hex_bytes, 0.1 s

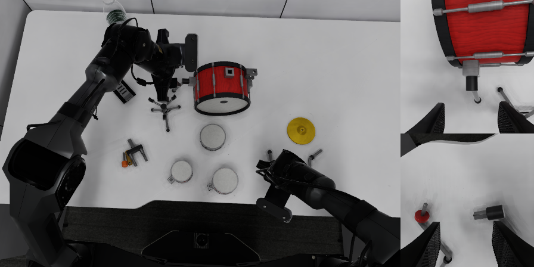R 219 807 98, 26 97 3, -85 21 49, 45. L -62 709 348, 30 94 17, 1 17 -98, 45. Camera 864, 0 96 27, 100 0 0

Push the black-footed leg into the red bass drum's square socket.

7F983B7E980B7A772F8AD8008008008008008008BA
